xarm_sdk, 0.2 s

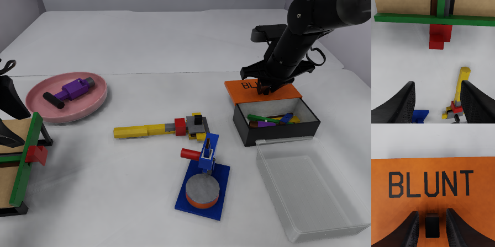R 508 -239 76, 39 4 -92, 12 -99 1, 26. L 293 231 162, 27 -22 -94, 96 12 24, 45. Camera -2 -16 427, 74 -4 -67, -5 -100 0
right.set_servo_cartesian([508.0, -239.3, 76.1, 179.6, -23.2, 7.0])
right.set_gripper_position(223)
left.set_servo_cartesian([292.7, 230.6, 162.1, 165.4, 14.4, 93.4])
left.set_gripper_position(381)

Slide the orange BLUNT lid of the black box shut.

right.set_servo_cartesian([508.3, -239.2, 76.3, 179.6, -23.3, 7.0])
right.set_gripper_position(212)
left.set_servo_cartesian([292.7, 230.7, 162.2, 165.4, 14.4, 93.4])
left.set_gripper_position(385)
